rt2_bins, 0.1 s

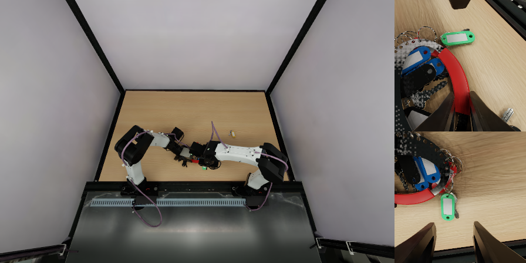R 132 -72 68, 14 -1 -99, -18 -98 -2, 40. L 170 26 14, -33 -70 -64, -91 42 0, 17. Camera -169 -7 950, 50 0 -87, 0 -100 0

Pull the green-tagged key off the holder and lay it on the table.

0 128 129 126 128 127 128 145 128 128 128 128 128 128 255
